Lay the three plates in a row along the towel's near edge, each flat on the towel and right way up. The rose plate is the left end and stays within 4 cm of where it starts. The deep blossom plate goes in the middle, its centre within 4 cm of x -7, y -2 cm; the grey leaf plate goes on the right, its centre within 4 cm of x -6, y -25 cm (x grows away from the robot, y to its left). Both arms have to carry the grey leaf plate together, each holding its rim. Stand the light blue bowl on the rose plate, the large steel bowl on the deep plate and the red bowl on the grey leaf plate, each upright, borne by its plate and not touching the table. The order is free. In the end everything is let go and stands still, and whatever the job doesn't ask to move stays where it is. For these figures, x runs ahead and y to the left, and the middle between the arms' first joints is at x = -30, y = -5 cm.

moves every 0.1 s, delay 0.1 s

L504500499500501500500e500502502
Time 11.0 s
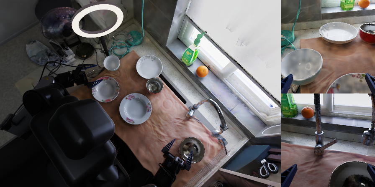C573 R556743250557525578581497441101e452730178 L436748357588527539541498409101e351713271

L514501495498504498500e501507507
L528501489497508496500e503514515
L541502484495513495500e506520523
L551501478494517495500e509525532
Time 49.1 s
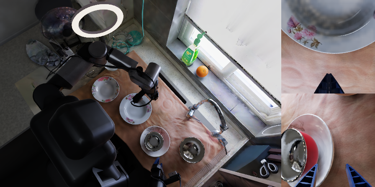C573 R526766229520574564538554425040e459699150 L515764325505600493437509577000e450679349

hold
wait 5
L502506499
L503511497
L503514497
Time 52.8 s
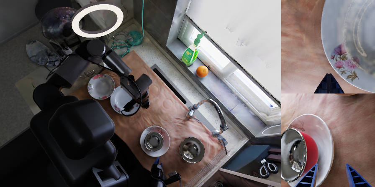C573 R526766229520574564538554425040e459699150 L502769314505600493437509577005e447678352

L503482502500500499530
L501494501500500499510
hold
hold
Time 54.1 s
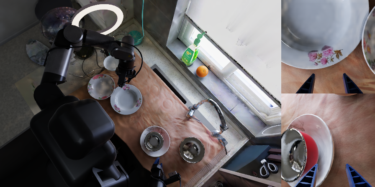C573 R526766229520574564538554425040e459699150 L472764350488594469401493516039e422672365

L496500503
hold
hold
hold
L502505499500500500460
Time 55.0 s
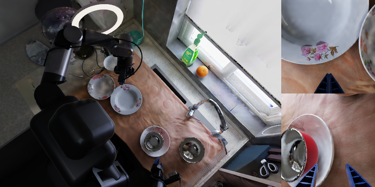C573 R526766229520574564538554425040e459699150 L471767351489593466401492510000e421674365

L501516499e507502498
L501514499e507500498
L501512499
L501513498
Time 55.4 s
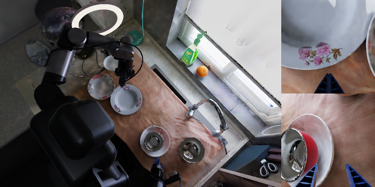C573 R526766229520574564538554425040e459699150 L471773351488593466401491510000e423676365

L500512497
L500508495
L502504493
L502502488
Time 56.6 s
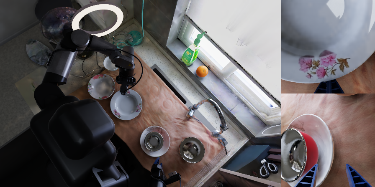C573 R526766229520574564538554425040e459699150 L473777339488593466401491509000e426677364

L502499490
L502500488
L503500484
L503500484
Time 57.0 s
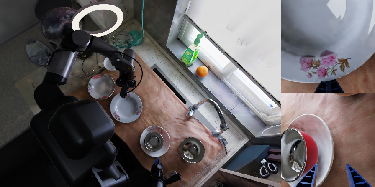C573 R526766229520574564538554425040e459699150 L473777334488593466401491509000e427677363

L503499484
L501499489
L502499490
L502500487
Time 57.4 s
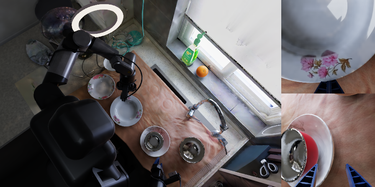C573 R526766229520574564538554425040e459699150 L474777329488593466401491510000e428677363

L502500487
L502499490
L502499492
L502494494
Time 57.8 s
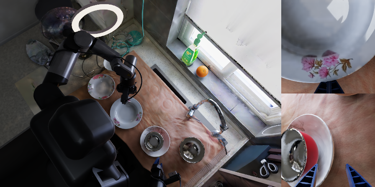C573 R526766229520574564538554425040e459699150 L474777325488593466401491510000e430676362

L501490498
L501481502
L500475503
L501471504501500499540
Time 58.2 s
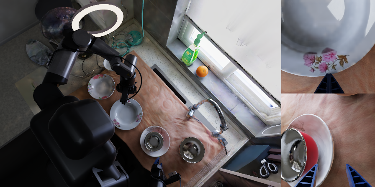C573 R526766229520574564538554425040e459699150 L474772325488593466401491510000e429674363

L501470504501501499540
L502481503500501499530
L502493501500500500510
hold
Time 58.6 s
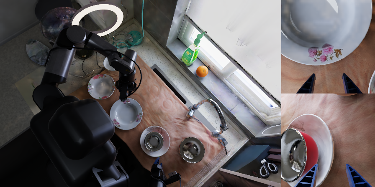C573 R526766229520574564538554425040e459699150 L474763326488594467401492511038e427668363

hold
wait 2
L500500517503501499500e498496500
L498501558511502499500e493489501
L490497606520502500500e487481502
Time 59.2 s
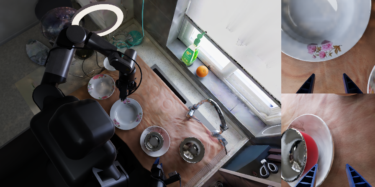C573 R526766229520574564538554425040e459699150 L474763332488595470401491512039e426667363

L480488629524501502500e484478501
L472479620521500503500e484480501
L476481580514500503500e488486500
L488490535507499502500e495494500
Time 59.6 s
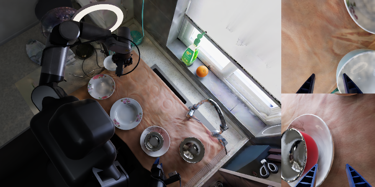C573 R526766229520574564538554425040e459699150 L466759377485599498402486511039e421660364

L498498507
hold
hold
hold
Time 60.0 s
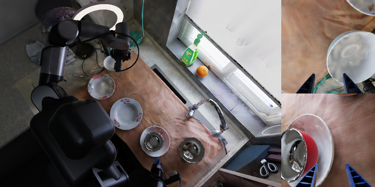C573 R526766229520574564538554425040e459699150 L465757382484599502402484510039e420659364

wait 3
L499506500
L498512501
L497515501
L498510500e495514504
L498511500e494516505
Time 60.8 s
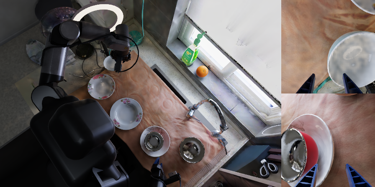C573 R526766229520574564538554425040e459699150 L464761382484599502402484510039e420661364

L498514499
L496516500
L498512500
L497513500
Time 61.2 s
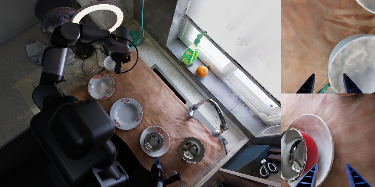C573 R526766229520574564538554425040e459699150 L464766382484599502402484510039e419666365

L497514500
L497510500e496510502
L498507501e496509502
L499507499
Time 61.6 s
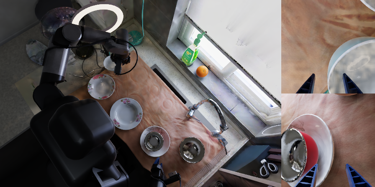C573 R526766229520574564538554425040e459699150 L463770382484599502402484510039e419669365

L498505500499500500461
L499502500499500499461
L500500499500500499474
L500500499500500500492
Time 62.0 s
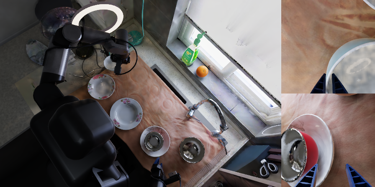C573 R526766229520574564538554425040e459699150 L463771383485599502402484510008e419670366

L500501499500500500492
L500501499500500500492
L500496499
L500492499
L500484499
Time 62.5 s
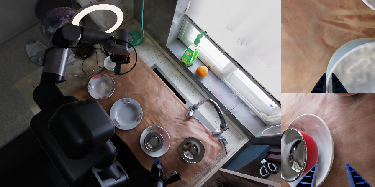C573 R526766229520574564538554425040e459699150 L463770382485599502402484510007e418669366

L500477499
L499474495
L497474491
L498484494
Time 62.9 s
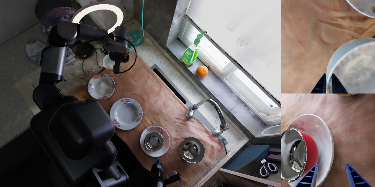C573 R526766229520574564538554425040e459699150 L462762381484599502402484510007e416666366

L500493499
hold
hold
L498497495
L496495489
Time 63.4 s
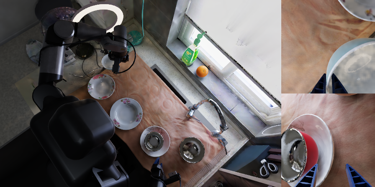C573 R526766229520574564538554425040e459699150 L461760379485599502402485510007e414663366

L495494487
L494493489
L494493489
L495494488
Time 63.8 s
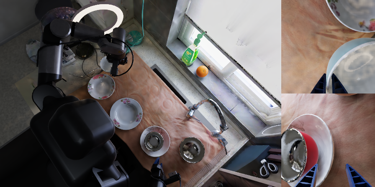C573 R526766229520574564538554425040e459699150 L459758374484599501402484510007e412661366

L496495490
L496497490
L495498489
L495499487
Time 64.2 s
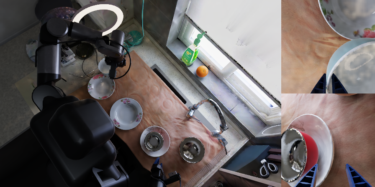C573 R526766229520574564538554425040e459699150 L457756369484599501402484510007e410660366

L495499488
L495499487
L495499487
L495500487
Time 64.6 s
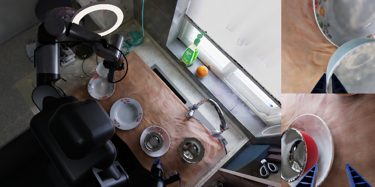C573 R526766229520574564538554425040e459699150 L455756364484599502402484510007e408659366

L494500488
L496499493
L497500492
L496500489
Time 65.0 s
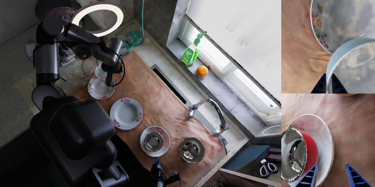C573 R526766229520574564538554425040e459699150 L453756359484599502402484510007e407658365

L494501487
L494500488
L495500487
L495501487
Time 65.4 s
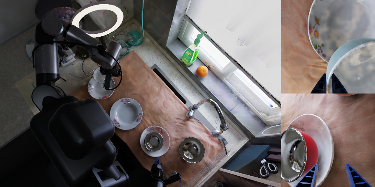C573 R526766229520574564538554425040e459699150 L451756354484599502402484510007e406658365

L495501487
L494501487
L497500492
L497504494
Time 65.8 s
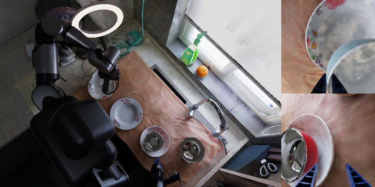C573 R526766229520574564538554425040e459699150 L449757349484599502402484510007e406658365

L497508494
L496510491
L496510491
L496509492
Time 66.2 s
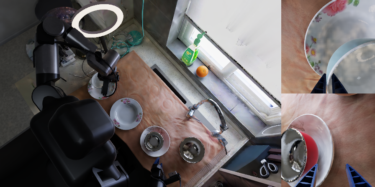C573 R526766229520574564538554425040e459699150 L448759346485599502402485510007e407659366

L496508493
L497507494
L497506494
L497506495
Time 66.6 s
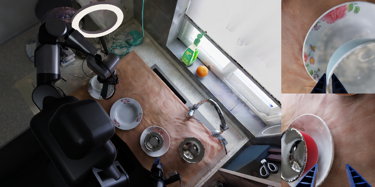C573 R526766229520574564538554425040e459699150 L447762344485599502402485510007e408660366

L497506495
L498505496
L498505497
L499505499
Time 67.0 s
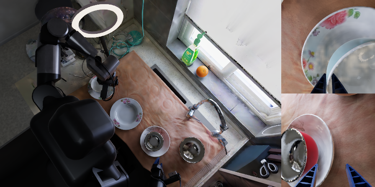C573 R526766229520574564538554425040e459699150 L446764342485599502402485510007e409661366

L499505499
L500505499e499508502
L500505500e498508502
L499505500
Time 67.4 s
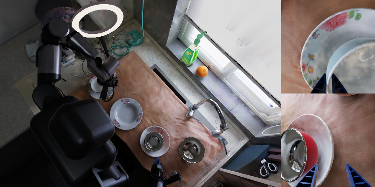C573 R526766229520574564538554425040e459699150 L446766342485599502402485510007e409663366

L499505501
L500505500
L500505500
L500504500
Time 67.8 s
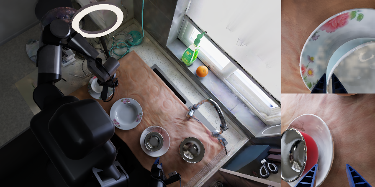C573 R526766229520574564538554425040e459699150 L446767342485599502402485510007e410664366

L500505501
L500504500
L499503500
L499502500
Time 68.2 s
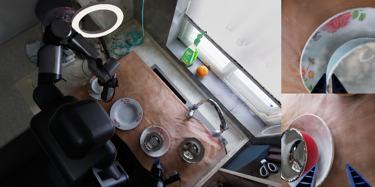C573 R526766229520574564538554425040e459699150 L446769342485599502402485510007e410665367

L499502500
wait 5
L499502500499500500521
L499502500499500500521
L499501501500500500516
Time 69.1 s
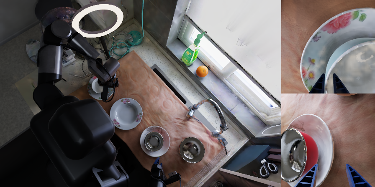C573 R526766229520574564538554425040e459699150 L446769342485599501402485511018e410665367

hold
hold
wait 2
L501494500
L502488500
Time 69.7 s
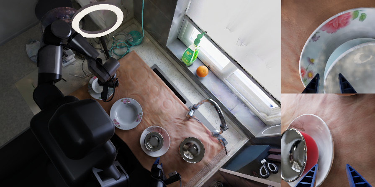C573 R526766229520574564538554425040e459699150 L446769342485599501402485510027e410665367

L504476499
L506469499
L507458500
L505451501
